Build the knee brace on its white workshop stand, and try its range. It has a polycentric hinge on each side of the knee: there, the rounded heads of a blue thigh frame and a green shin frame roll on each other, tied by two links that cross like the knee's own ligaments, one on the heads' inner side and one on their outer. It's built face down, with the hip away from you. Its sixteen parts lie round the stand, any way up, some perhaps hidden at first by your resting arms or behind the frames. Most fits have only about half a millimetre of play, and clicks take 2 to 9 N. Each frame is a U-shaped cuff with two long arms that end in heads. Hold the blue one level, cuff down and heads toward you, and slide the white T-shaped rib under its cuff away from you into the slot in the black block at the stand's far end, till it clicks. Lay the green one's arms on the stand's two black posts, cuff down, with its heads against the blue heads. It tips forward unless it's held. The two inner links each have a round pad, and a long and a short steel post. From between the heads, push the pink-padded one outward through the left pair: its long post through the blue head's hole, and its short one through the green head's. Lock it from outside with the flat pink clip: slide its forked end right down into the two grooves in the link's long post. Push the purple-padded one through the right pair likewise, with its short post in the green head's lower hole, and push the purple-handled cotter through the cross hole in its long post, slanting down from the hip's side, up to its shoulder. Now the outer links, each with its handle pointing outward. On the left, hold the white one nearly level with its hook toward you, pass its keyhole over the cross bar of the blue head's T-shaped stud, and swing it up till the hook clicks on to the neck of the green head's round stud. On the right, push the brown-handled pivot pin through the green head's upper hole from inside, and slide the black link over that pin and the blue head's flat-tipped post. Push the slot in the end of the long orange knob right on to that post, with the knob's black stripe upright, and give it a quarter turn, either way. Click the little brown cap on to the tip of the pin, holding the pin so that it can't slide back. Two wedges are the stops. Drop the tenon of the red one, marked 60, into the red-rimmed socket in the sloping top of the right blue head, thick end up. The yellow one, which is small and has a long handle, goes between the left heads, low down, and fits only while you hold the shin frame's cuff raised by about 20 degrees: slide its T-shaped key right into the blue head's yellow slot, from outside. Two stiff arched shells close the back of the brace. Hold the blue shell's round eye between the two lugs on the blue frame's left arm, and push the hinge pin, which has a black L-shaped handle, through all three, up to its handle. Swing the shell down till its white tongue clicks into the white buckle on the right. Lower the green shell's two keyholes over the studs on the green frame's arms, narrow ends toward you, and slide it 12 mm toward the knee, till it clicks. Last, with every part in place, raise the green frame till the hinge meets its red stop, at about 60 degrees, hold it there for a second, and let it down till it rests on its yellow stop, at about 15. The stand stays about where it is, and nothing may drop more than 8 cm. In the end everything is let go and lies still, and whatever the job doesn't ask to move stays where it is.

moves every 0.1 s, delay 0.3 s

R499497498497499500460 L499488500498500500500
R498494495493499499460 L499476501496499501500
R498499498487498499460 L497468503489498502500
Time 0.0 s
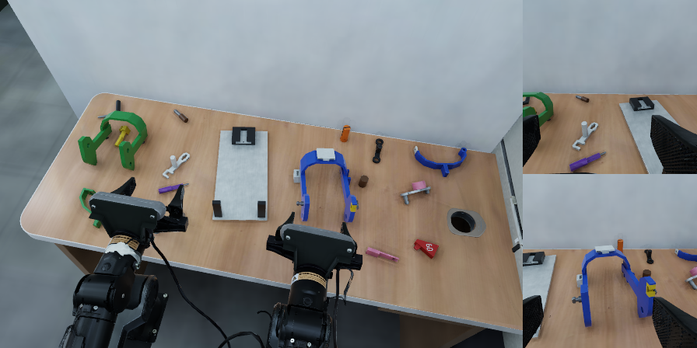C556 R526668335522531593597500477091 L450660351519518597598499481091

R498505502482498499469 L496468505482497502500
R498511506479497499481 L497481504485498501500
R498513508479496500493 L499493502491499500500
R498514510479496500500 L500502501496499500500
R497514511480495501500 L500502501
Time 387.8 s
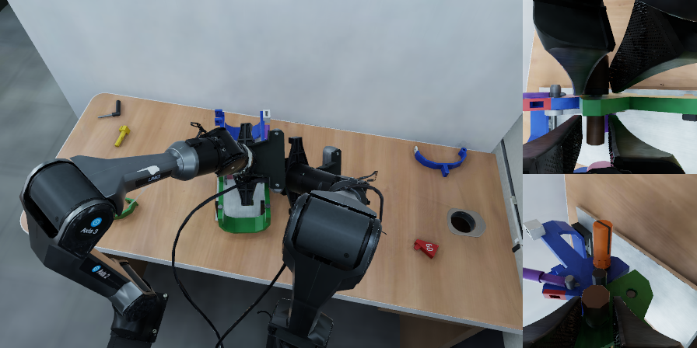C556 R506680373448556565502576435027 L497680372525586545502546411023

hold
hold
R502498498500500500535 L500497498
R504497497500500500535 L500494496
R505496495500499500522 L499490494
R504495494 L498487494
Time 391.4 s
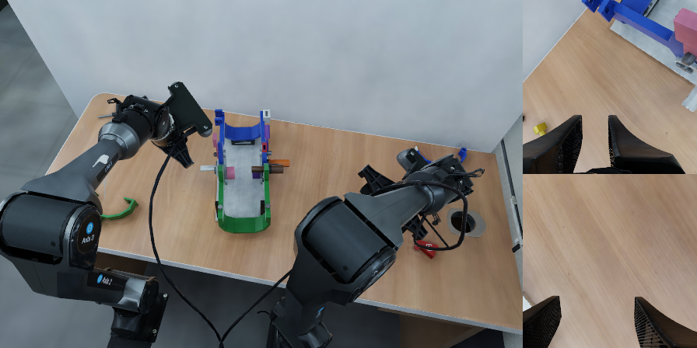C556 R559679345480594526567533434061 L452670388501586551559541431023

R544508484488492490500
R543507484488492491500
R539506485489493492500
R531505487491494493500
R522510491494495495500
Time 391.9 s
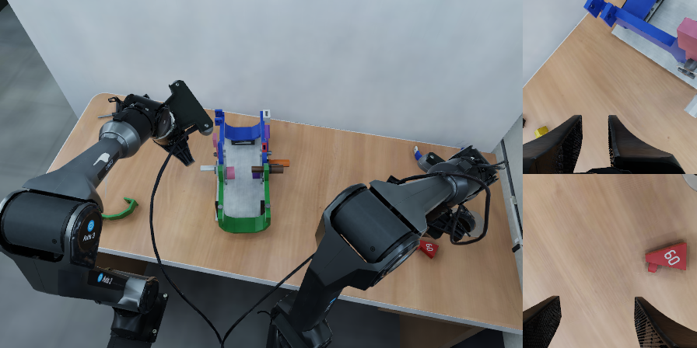C556 R574682340491599513576515437061 L453670388501585552559541431023

R516513493495496497500
R513515496497497498500
R513513497498498498500
R511512498498498497500
R510511498498498498500
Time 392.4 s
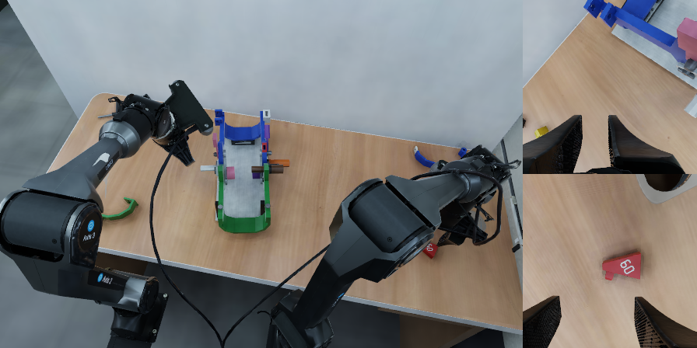C556 R583686336497600503581504441061 L453670388501585552559541431023

R509511498498498498500
R508511498498498499500
R507511497
R506508497
R504506498
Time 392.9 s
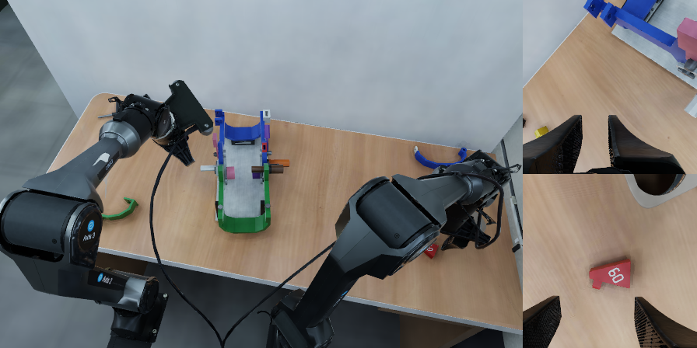C556 R586689335499600501582502442061 L453670388501585552559541431023

R503504499
R503504499
R503504499
R503504499
R502503499
R502501500
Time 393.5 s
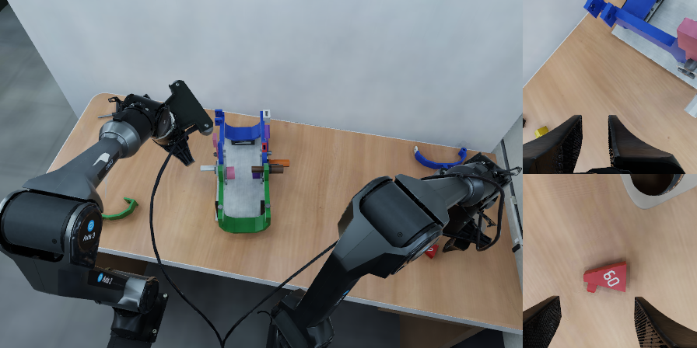C556 R587691335499600501582501443061 L453670388501585552559541431023

hold
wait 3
R502506501
R503513501
R503518501
R501518500
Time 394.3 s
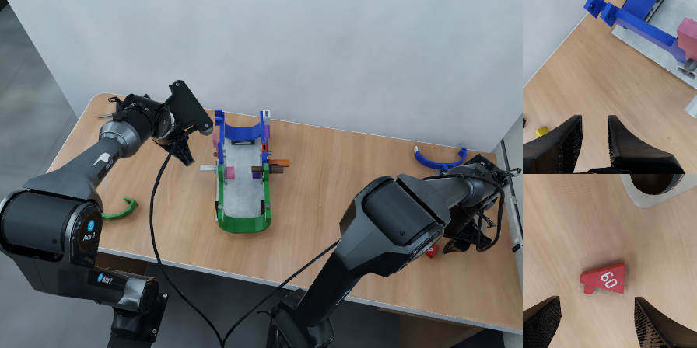C556 R588692335499600500582501443061 L453670388501585552559541431023

R499516499
R498510499
R498509499
R498509499
R498510499
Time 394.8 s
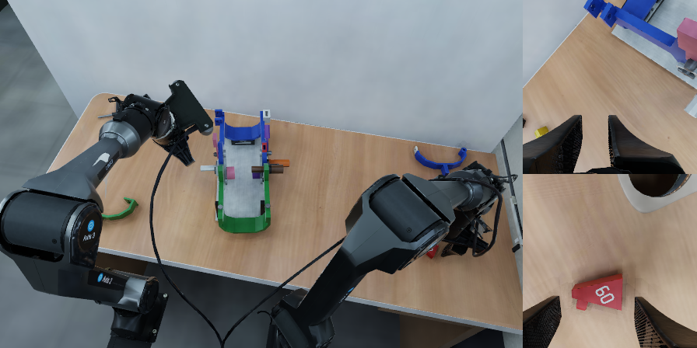C556 R589698335500600500582500443061 L453670388501585552559541431023

R498511499
R498510499
R498507499
R497504499
R497502498
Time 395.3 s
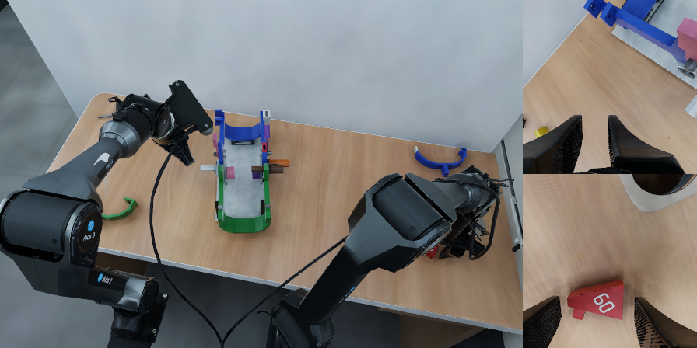C556 R589701335500600500582500443061 L453670388501585552559541431023

R497502498
R498502499
R498501499
R498501499
R498501499
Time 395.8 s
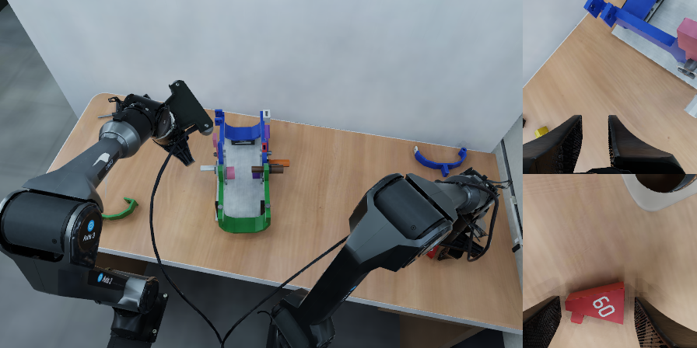C556 R589702335500600500582500443061 L453670388501585552559541431023

hold
hold
hold
R501499500500500499460
R500499500500500499460
R500499500500500499460
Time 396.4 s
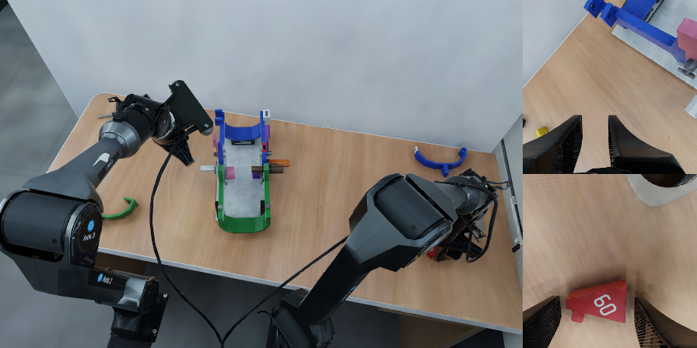C556 R588702335499600500582501443061 L453670388501585552559541431023

R500499501500500500460
R500499501500500500460
R500499501500500500460
hold
hold
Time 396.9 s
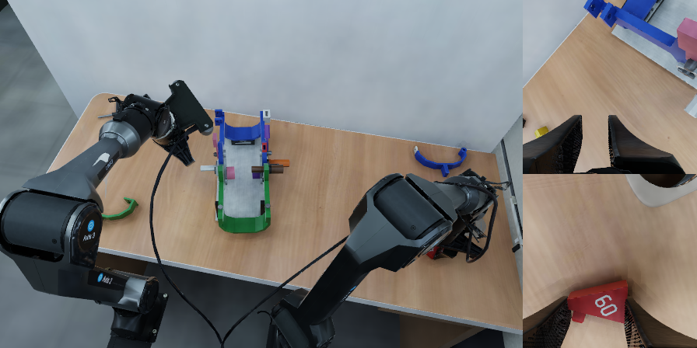C556 R588702335500600500583500444044 L453670388501585552559541431023

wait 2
R502487502500498497490 L508494488499502493507
R503474503500496495490 L516488476497504487507
R503474503501496495490 L515488476497505488505
R506480506501493491490 L519485472498507486500
R508488508502489487490 L523484470498508484500
R507494506501490489490 L520486475499507487500
R508494509502488487490 L524484476500509486500
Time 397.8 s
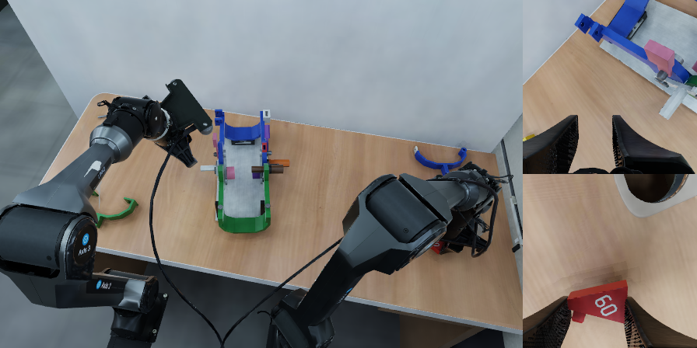C556 R590696335505600501584496446044 L457666384513585551561534428029

R509492511503487485490 L527482475501510485500
R507493510503489488490 L522485479501509488500
R507491513503487487490 L527484479501510487500
R507490515504486485490 L531483479501511485500
R505492512503488488490 L525487482501509488500
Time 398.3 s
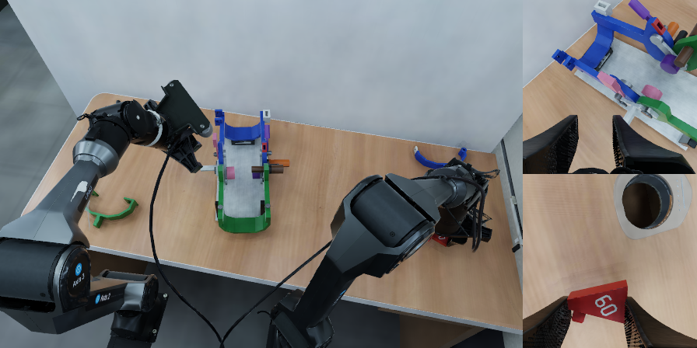C556 R593693338521598504589483457044 L466659376535579550558523422029

R504489515504487487490 L528486482501510486500
R503487517504485486490 L533485482500512485500
R502489514503488489490 L527489484500510488500
R501488517504487488490 L531489485499511486500
R499486519504485486490 L535491484497512484500
